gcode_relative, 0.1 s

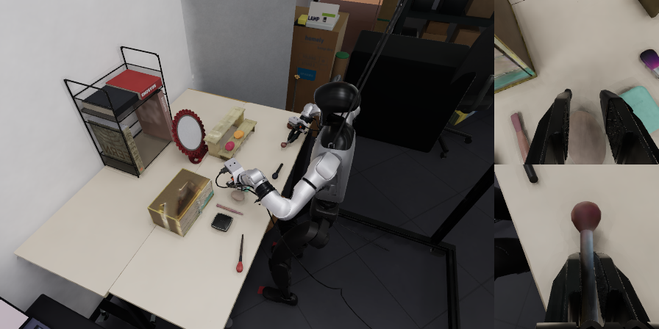R 200 -233 36, 32 67 -67, 89 -45 -2, 11. L 344 148 66, 62 -32 -72, -45 -89 1, 26. Camera -14 859 974, 26 -65 -71, -93 -37 0

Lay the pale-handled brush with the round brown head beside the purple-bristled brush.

T1 G91 G1 X6.6 Y13.1 Z1.1 A0.1 B0.1 C-4.0 S0.0
T2 G91 G1 X0.0 Y0.0 Z0.0 A0.0 B0.0 C0.0 S26.2
